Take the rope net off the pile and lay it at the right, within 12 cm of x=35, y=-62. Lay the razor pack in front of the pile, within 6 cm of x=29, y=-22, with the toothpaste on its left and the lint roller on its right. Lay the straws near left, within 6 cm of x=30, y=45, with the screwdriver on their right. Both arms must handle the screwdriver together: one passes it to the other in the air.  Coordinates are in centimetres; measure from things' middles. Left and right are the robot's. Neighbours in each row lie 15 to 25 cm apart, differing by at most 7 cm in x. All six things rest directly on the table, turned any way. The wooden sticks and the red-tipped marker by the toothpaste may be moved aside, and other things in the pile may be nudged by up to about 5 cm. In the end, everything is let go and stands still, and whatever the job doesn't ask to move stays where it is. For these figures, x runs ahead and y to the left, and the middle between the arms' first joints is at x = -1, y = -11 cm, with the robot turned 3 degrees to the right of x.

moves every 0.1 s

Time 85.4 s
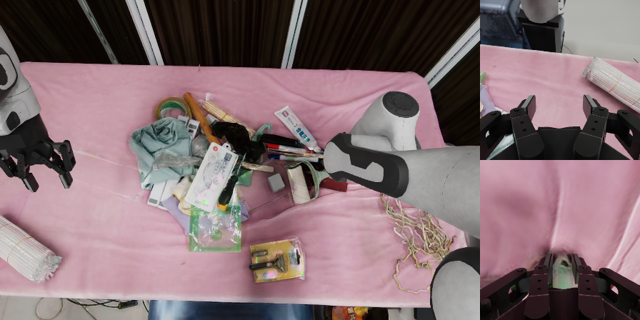C569 R579713328499600501545501411025e572573240 L402659295507582443401499488060e426555227

R501453497
R500448496
R498448495
R497461493
R495475492
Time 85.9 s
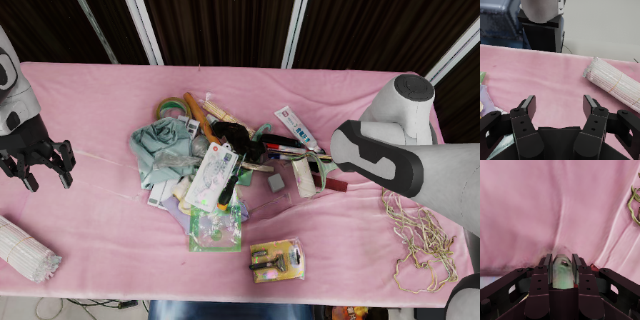C569 R580701330501600502545501411025e571568235 L402659295507582443401499488060e426555227

R493486490
R493491490499501503490
R493492490499501503490
R493491491499501503490
R493491491499501503490
R493491491499501503490
R493491491499501503490
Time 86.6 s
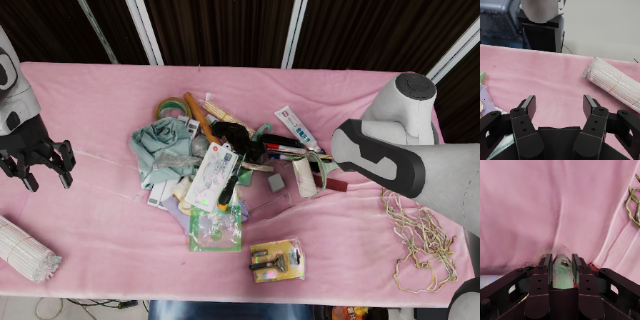C569 R580700330501600502545501411025e570567234 L402659295507582443401499488060e426555227

R493491491499501503490
R494490492
R496491493
R498493495
R498496497
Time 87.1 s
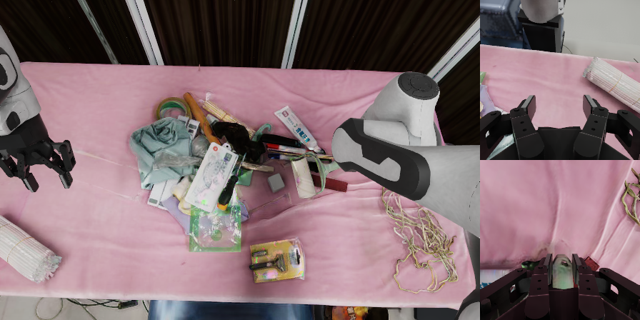C569 R579698328500600501544501410025e571566233 L402659295507582443401499488060e426555227

R498498498
R498498498
R498498499
R499498499
R499498499
R499498499
R499498499
R499498499
R499498499
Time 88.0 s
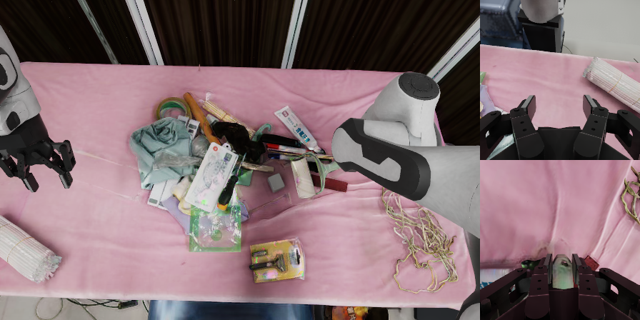C569 R579698328499600501543501410025e571566233 L402659295507582443401499488060e426555227

R499498499
R499498499
hold
hold
hold
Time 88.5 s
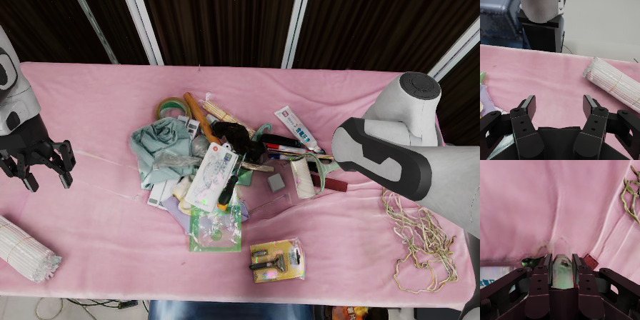C569 R578698327499600501544501410025e571565232 L402659295507582443401499488060e426555227

hold
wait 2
R504501487
R508501474
R512501461500501499490
R514500454
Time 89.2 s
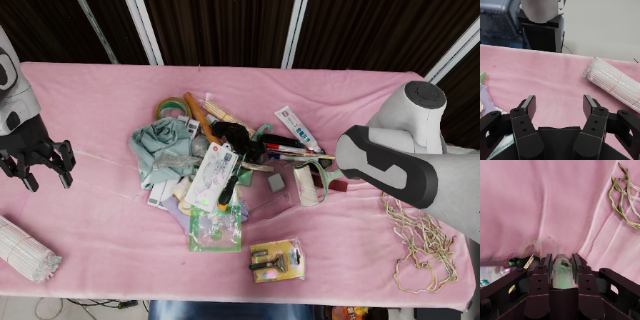C569 R581699321499600499544500410025e571563229 L402659295507582443401499488060e426555227

R514498450
R510497461
R510497462502501500490
R511497462
R512498458
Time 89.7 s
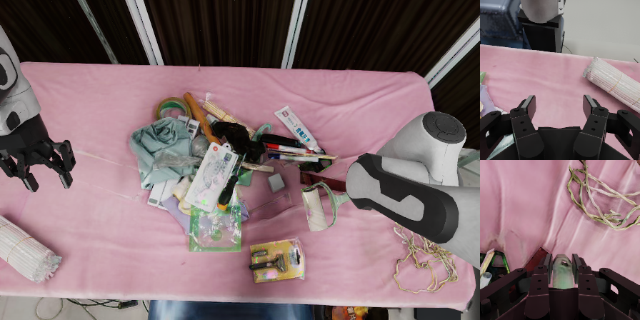C569 R585699305498600499543500410025e571558221 L402659295507582443401499488060e426555227

R511498466
R511498464502501499490
R511497463503502499490
R512497459503502499490
R511497467502501499490
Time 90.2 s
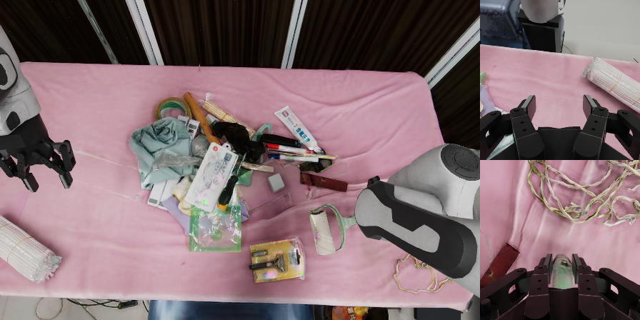C569 R589700290498600499541500409025e570554213 L402659295507582443401499488060e426555227

R512503467
R512508470
R511513472503501498490
R509511479
R506513489
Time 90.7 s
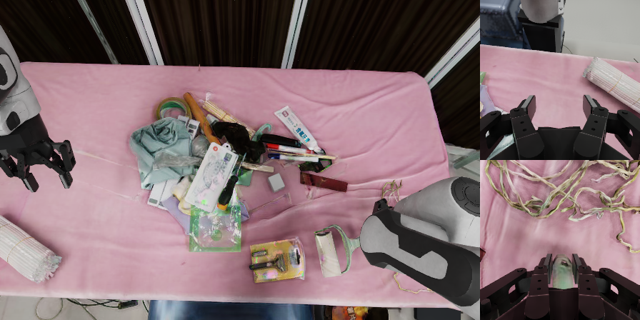C569 R592704278498600499540500408025e570552210 L402659295507582443401499488060e426555227

R504514498
R504515504
R504517506
R505517507
R504519508
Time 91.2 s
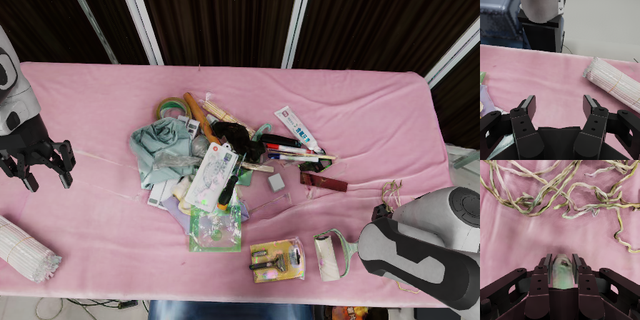C569 R592706276499600501539501408025e571553211 L402659295507582443401499488060e426555227

R504519508
R504520508
R504520509
R504519509
R504516510
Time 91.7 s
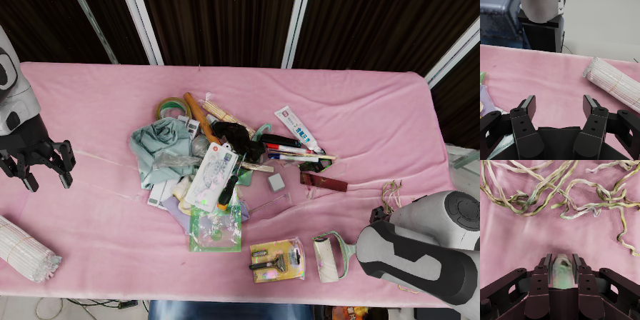C569 R592710275498600501540501408025e572554213 L402659295507582443401499488060e426555227

R504513511
R504511511500499499540
R504510512500499499540
R504509512500499499540
R504509512500499499533
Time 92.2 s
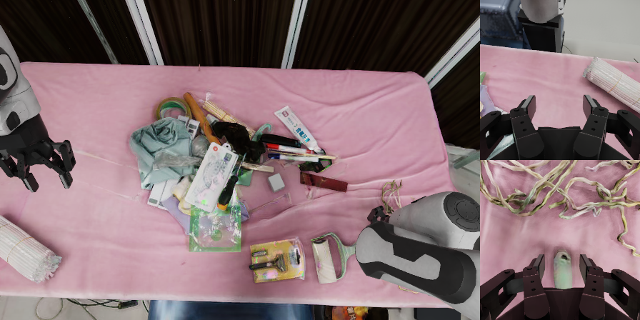C569 R592710275498600501540501408050e573555214 L402659295507582443401499488060e426555227

R504509512500499499522
R504509512500499499510
R504509512
R504509511
R502509508
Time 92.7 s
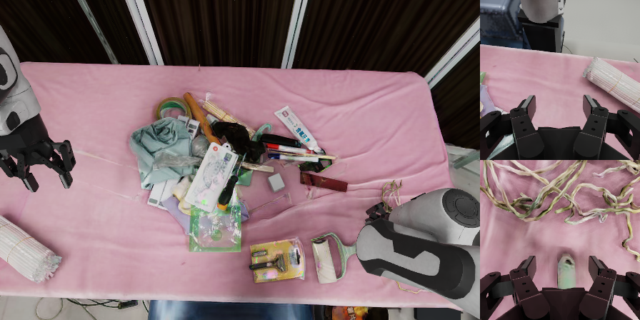C569 R593711277499600501541501409066e574556216 L402659295507582443401499488060e426555227

R501507505
R500503502
hold
R499497500
R499497499
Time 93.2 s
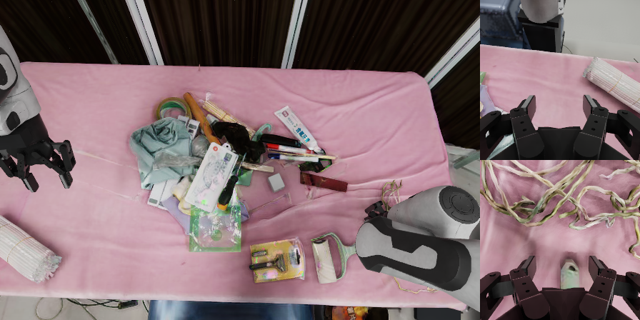C569 R593713278498600500541501409066e575557218 L402659295507582443401499488060e426555227

R499497499
R499497499
R499497499
R499497499
R499497499
R499497499
R499497498
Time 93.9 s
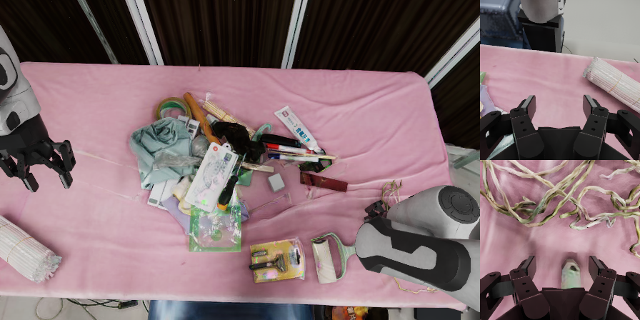C569 R593713279499600500540501409066e575557218 L402659295507582443401499488060e426555227

R499497498
R499497498
R499497497
R500497497
R500497497
R500497497
R500497497
R499497497
R499497497
R499497497
R499497497
R499497497
R499497498
R500497498
R500497499
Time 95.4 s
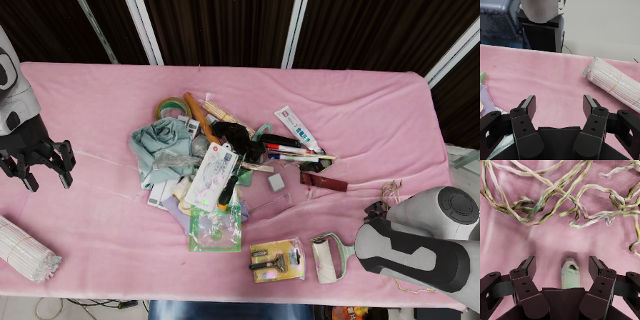C569 R593713278499600500540501408066e574557218 L402659295507582443401499488060e426555227

R500497499
R500498499
R500498499
R500484499
R500470500
R497453505500501500500
R492439509500502500500
R484447519500510501500
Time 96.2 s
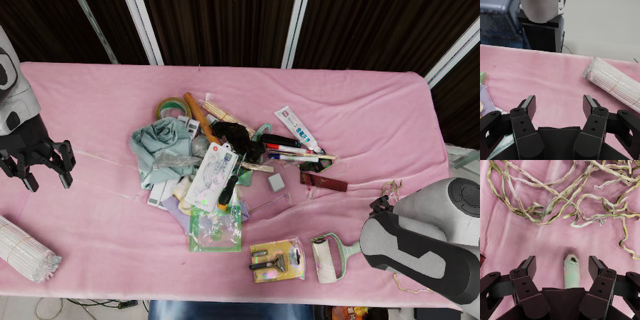C569 R594705280500600501540500409066e571553211 L402659295507582443401499488060e426555227

R478460528500518501500
R473479537500522502500
R470494544499522503500
R475503540499518503500
R476508542498518503500
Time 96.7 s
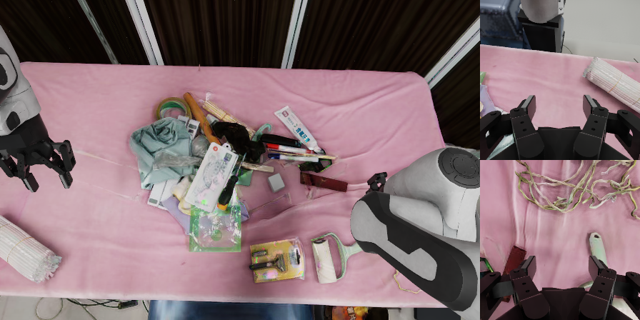C569 R585692291502600503516503401066e565551206 L402659295507582443401499488060e426555227

R477512545498519503500
R480513541497516503500
R479514544497517503500
R478514546497518503500
R482513542497516502500
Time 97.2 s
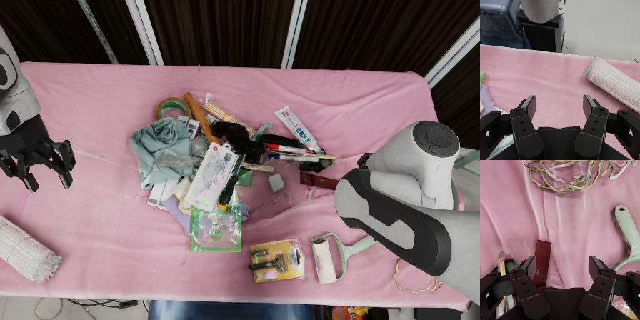C569 R577693303501600503493503400066e565554214 L402659295507582443401499488060e426555227

R480512545497517502500
R479512547497518502500
R483512542498516502500
R482513544498516501500
R481513546497518501500
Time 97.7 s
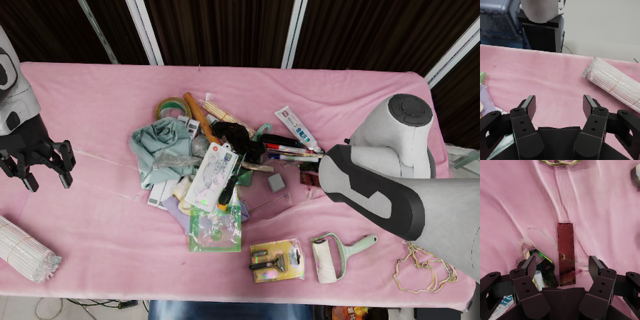C569 R569693316501600504471504404066e565558222 L402659295507582443401499488060e426555227

R483513541497516501500
R481513545497517501500
R479513547497518501500
R482513542497516501500
R480513545498516501500
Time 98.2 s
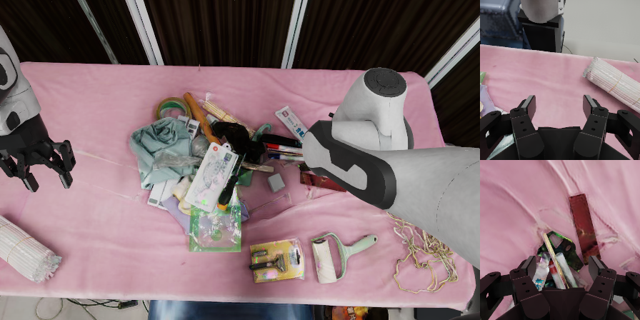C569 R562694329501600503451503413066e562563231 L402659295507582443401499488060e426555227

R479514546498518501500
R482513542498516501500
R480514544498517502500
R478514546498518502500
R480514542497516502500
